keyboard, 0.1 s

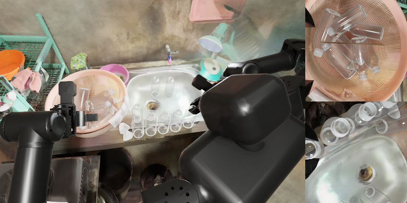R 208 801 537, -44 88 19, 37 -1 93, 27. L -269 699 419, -4 83 55, 100 1 6, 80. Camera 972, 1 81 58, 100 -2 0

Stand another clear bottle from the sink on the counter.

R> a1 f2 w2 x7 L> x1
